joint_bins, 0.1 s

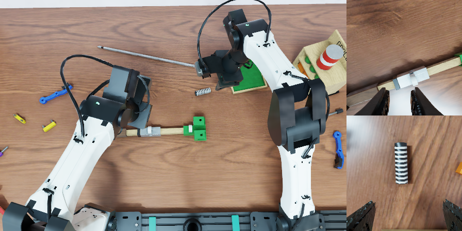R joints 16 134 114 -67 -21 -89, 436 -74 69, -5 35 -94, 97 23 4, 62. L joints -17 80 60 -47 2 1, 302 156 151, 36 -13 -92, -31 -95 1, 18. Camera 22 31 905, 33 3 -94, 0 -100 -4

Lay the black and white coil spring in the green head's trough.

128 129 130 127 129 128 167 128 128 129 128 129 129 48
